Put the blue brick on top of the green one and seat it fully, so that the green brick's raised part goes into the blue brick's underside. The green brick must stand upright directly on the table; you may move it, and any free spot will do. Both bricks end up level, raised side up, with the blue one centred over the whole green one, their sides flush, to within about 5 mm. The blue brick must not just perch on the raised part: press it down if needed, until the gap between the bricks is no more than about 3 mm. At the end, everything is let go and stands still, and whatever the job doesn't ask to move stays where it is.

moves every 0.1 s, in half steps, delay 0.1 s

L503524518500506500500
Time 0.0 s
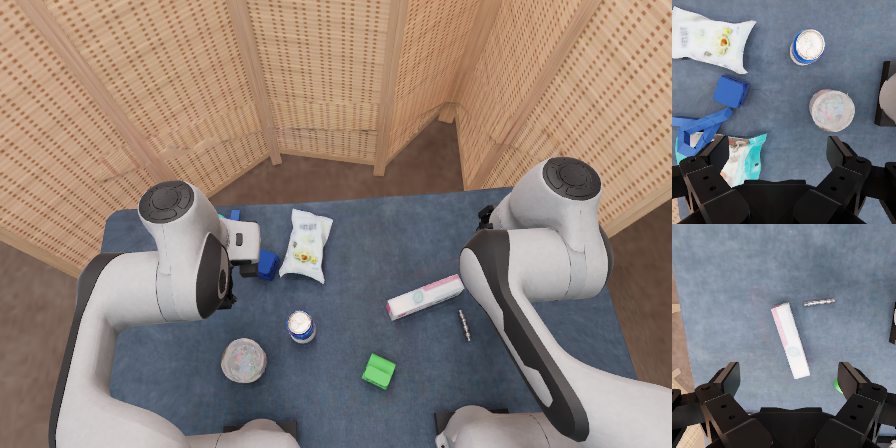C566 R572699320498600504505504400085e582619199 L449702310501600500507500400085e458619192

L503546538500510500500
L504558546500510500500
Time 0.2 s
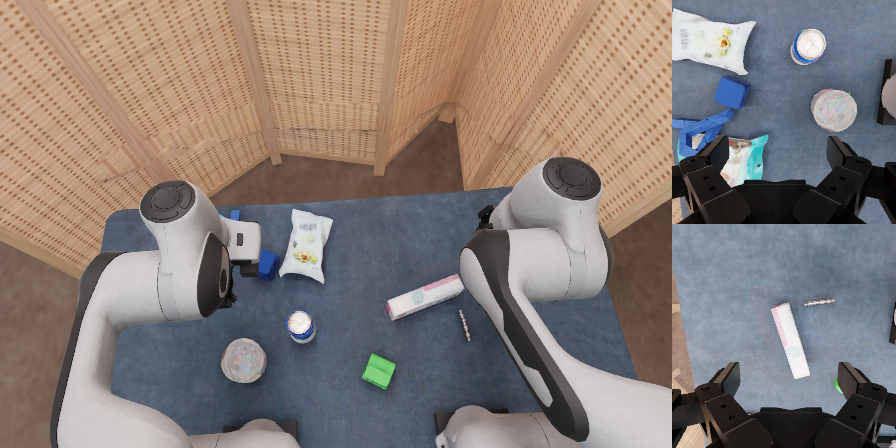C566 R572699320498600504505504400085e582619199 L449705312501600500504500400085e458618194

L502554546500510500500
L503546542500512500500
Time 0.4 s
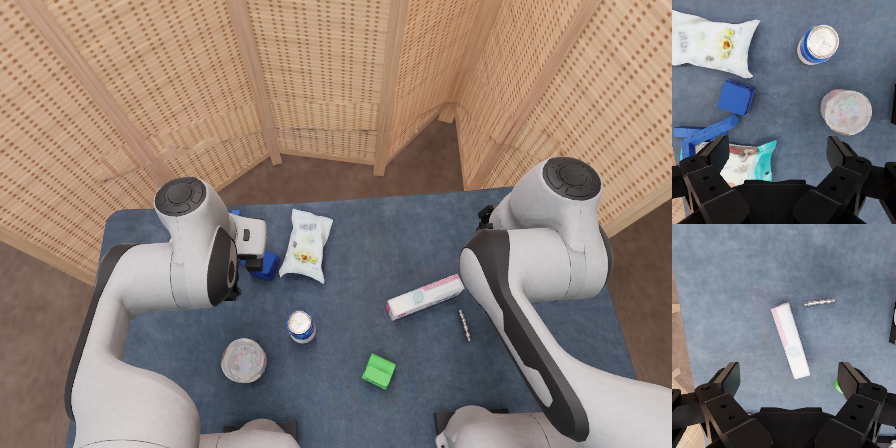C566 R572699320498600504505504400085e582619199 L450711317501600499500499400085e457615202

L501546540500512500500
L503552542500510500500
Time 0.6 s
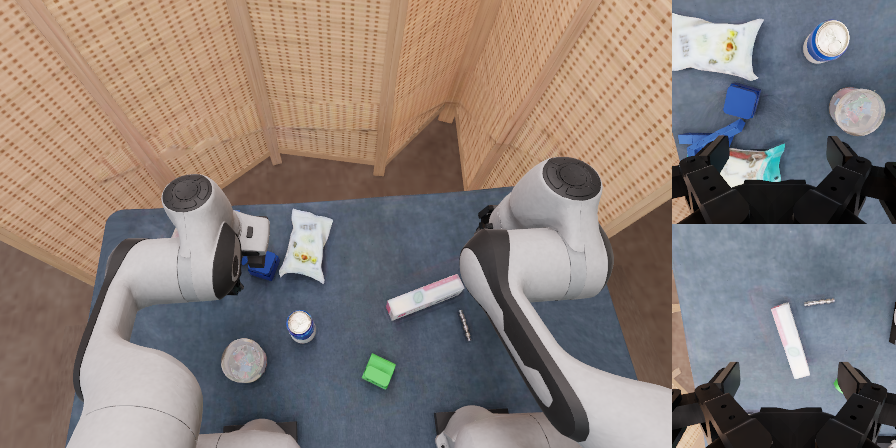C566 R572699320498600504505504400085e582619199 L450716321501600499496499400085e456613208

L503554542500510500500
L503552538500512502500
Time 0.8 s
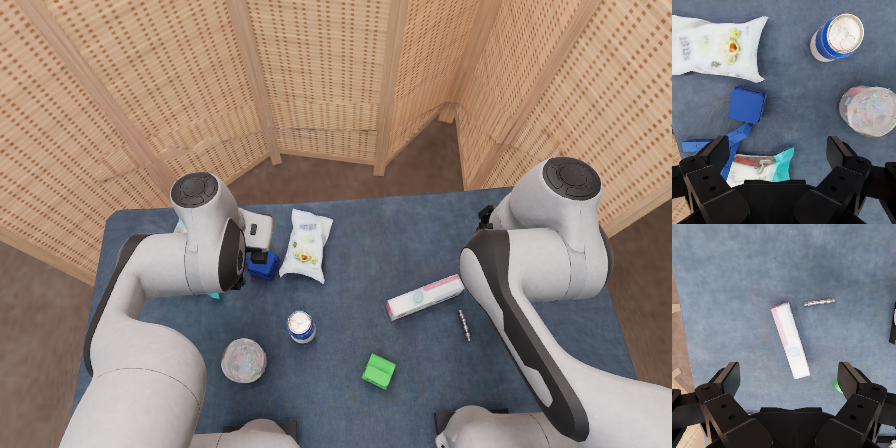C566 R572699320498600504505504400085e582619199 L450722325501600499492499400085e455611215

L501554538500512502500
L501556538502512500500
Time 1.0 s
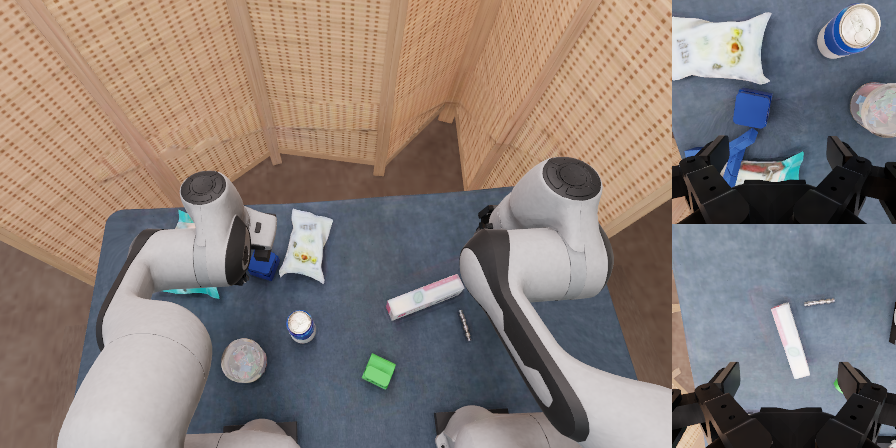C566 R572699320498600504505504400085e582619199 L451728329500600499487499401085e455610223

L501554536500510500500
L503558534500510500500
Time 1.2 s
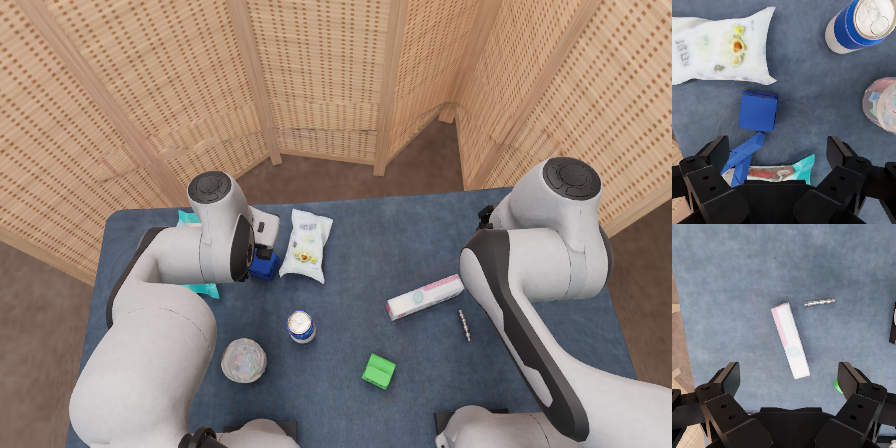C566 R572699320498600504505504400085e582619199 L451733332500600499483499401085e455610230

L503554532500510500500
L502554528500510500500
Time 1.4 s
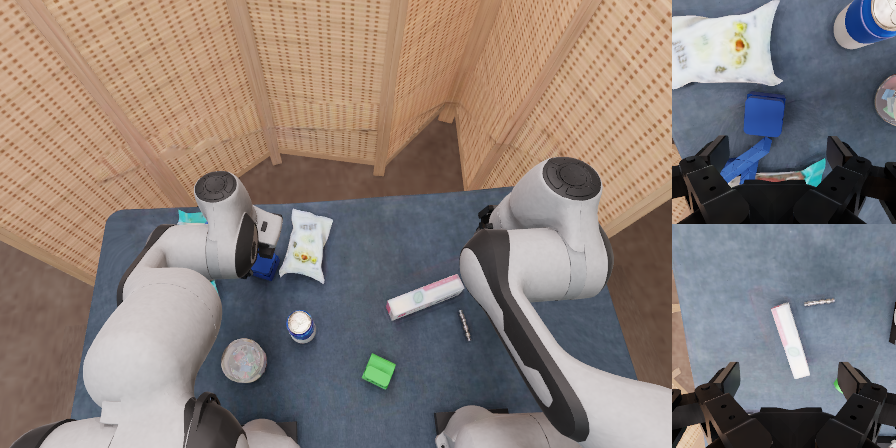C566 R572699320498600504505504400085e582619199 L451739336500600499480499402085e455611237

L501534516500506500500
L501524514500504500500
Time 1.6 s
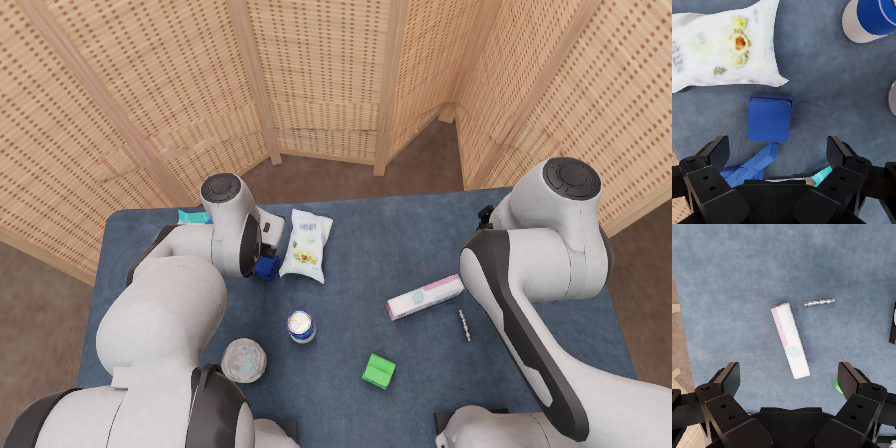C566 R572699320498600504505504400085e582619199 L451745338499600499477499403085e454612243

L501522510500506500500
L501530512
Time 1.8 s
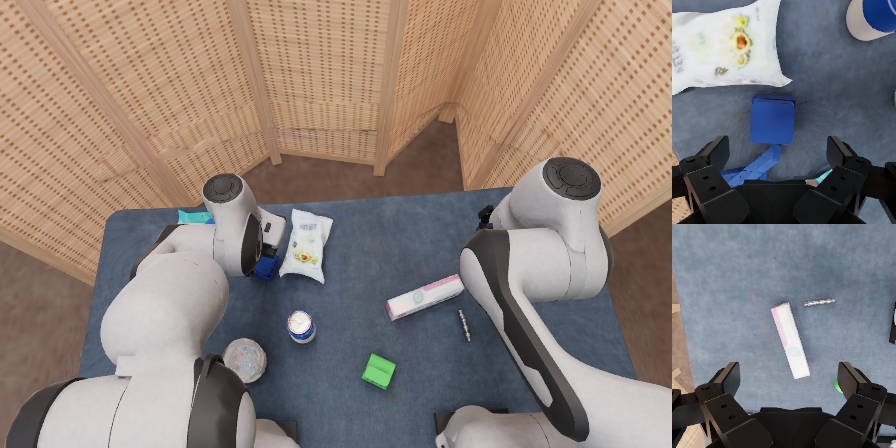C566 R572699320498600504505504400085e582619199 L451746339499600499475499403085e454612246

L501528512502504500500
L501518510
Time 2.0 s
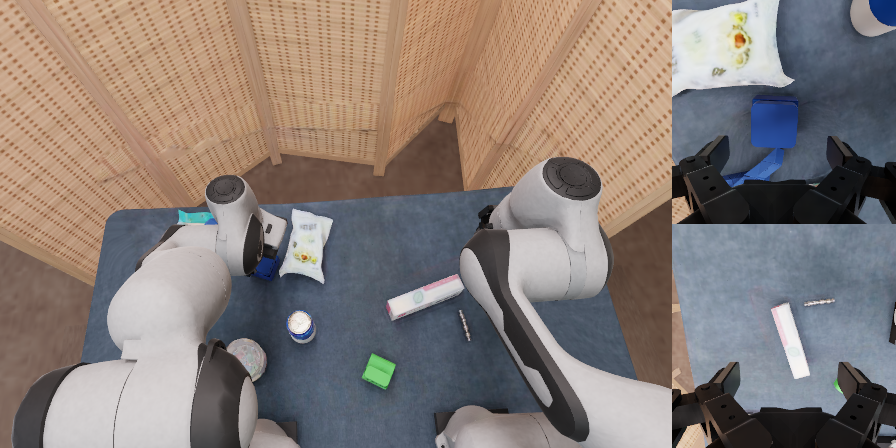C566 R572699320498600504505504400085e582619199 L451750340499600499473499404085e454613249

L502514506500504500500
L502516506
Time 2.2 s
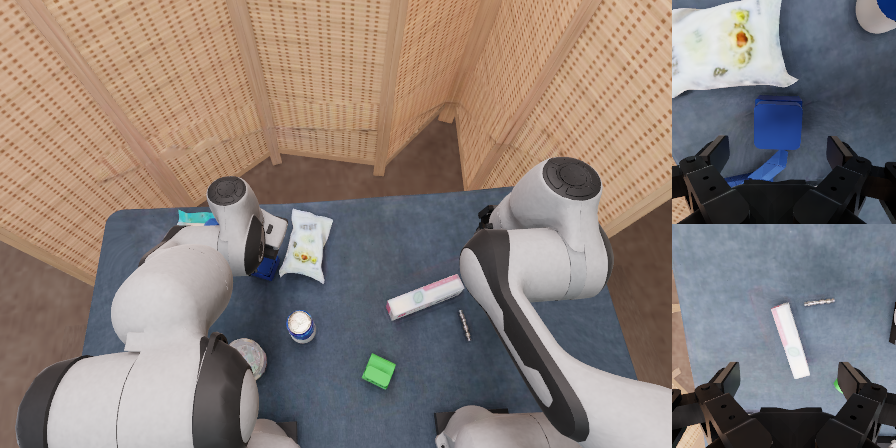C566 R572699320498600504505504400085e582619199 L451751340499600500472499404085e454614251

L501514510
L501514508500502500500
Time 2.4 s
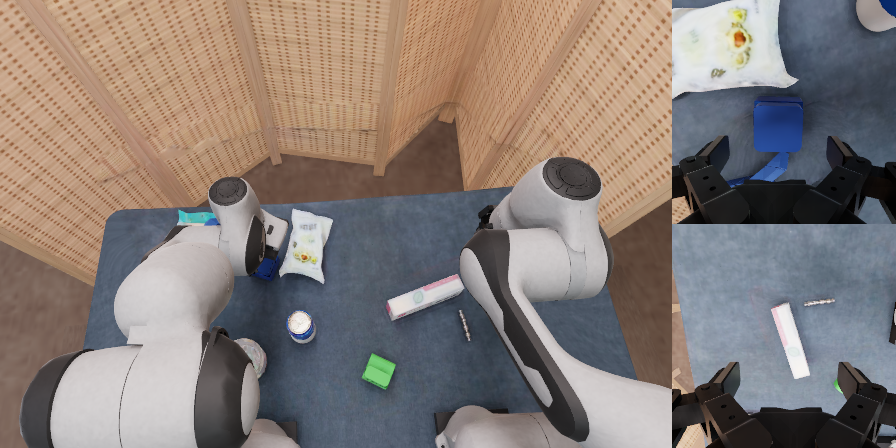C566 R572699320498600504505504400085e582619199 L451753341499600499471499404085e454614252

L502512506
L500506504
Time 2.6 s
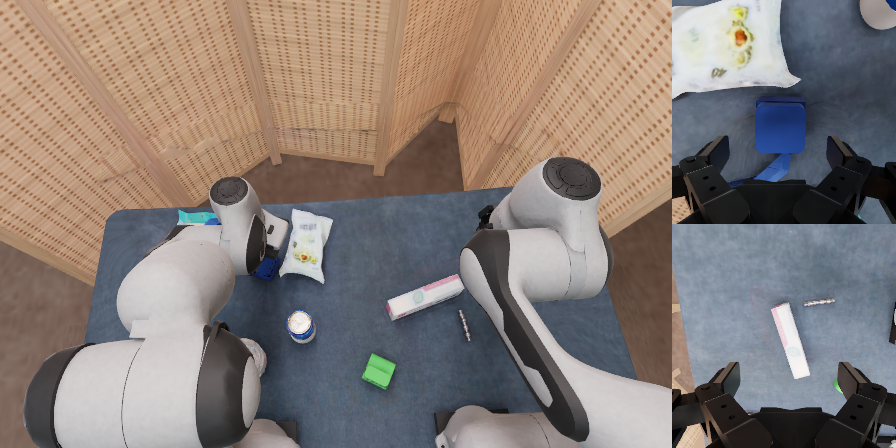C566 R572699320498600504505504400085e582619199 L451754341499600499471499404085e454614254

hold
hold
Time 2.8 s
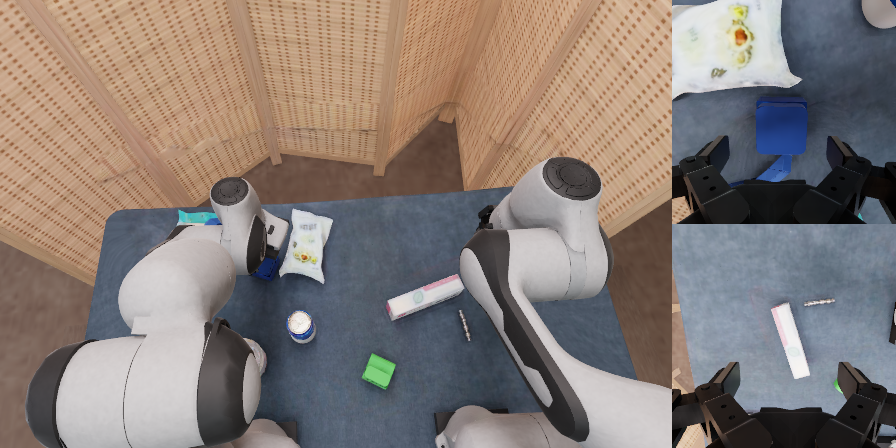C566 R572699320498600504505504400085e582619199 L452755342499600499471499404085e454615255

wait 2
L496530500500502498500
L492560497500504498500
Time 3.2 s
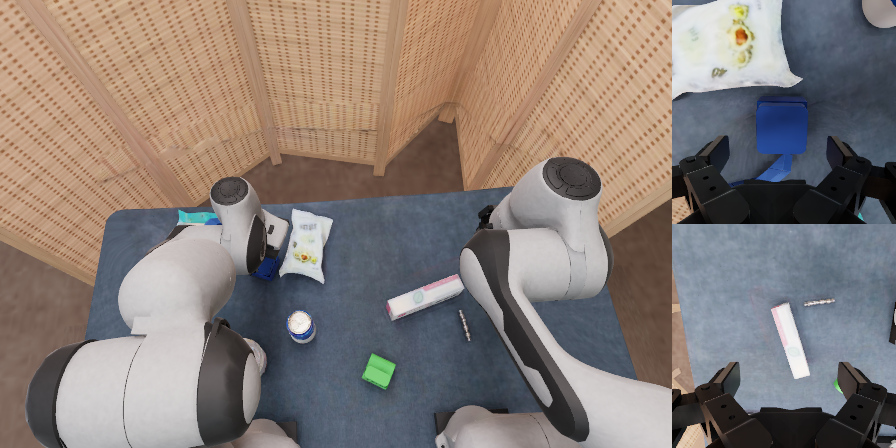C566 R572699320498600504505504400085e582619199 L451755342499600499470499405085e454615256

L492560499
L496548502
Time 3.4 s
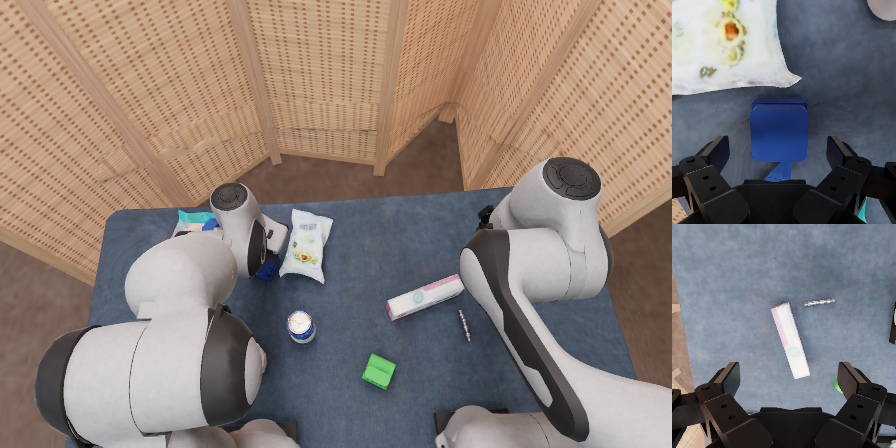C566 R572699320498600504505504400085e582619199 L450762341500600499469499405085e454617260

L502532504
L502540502
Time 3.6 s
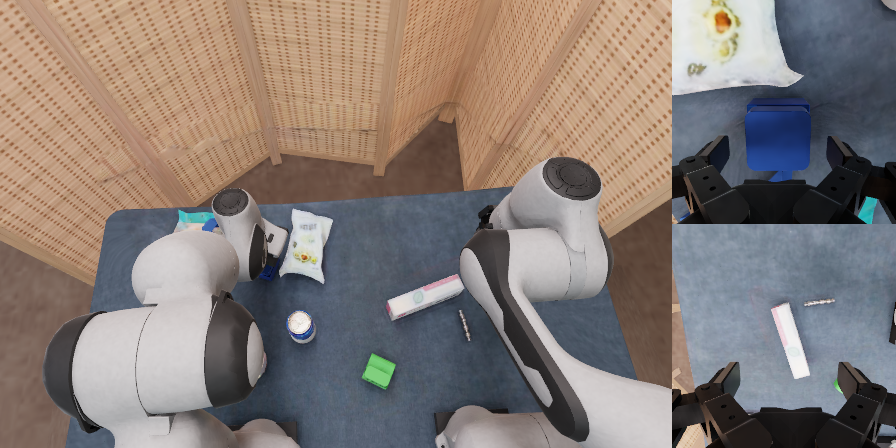C566 R572699320498600504505504400085e582619199 L450766341500600499469499405085e454619264

L502530502
L502520504
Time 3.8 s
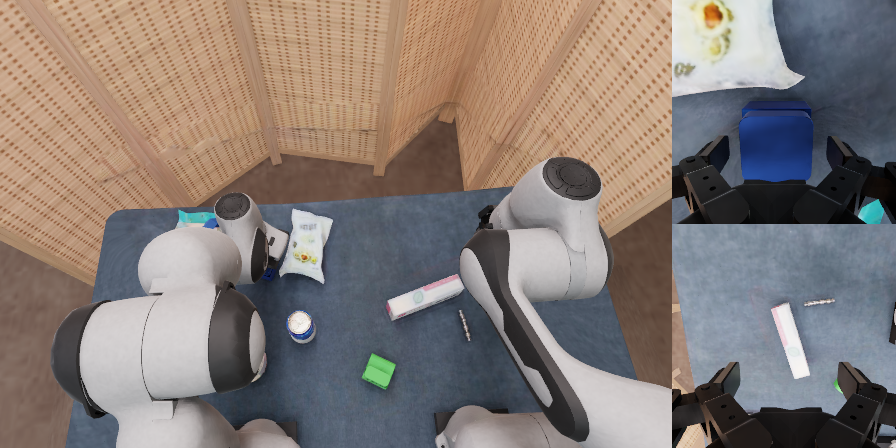C566 R572699320498600504505504400085e582619199 L450770341500600499469499405085e454620267

L502516502
L502524500
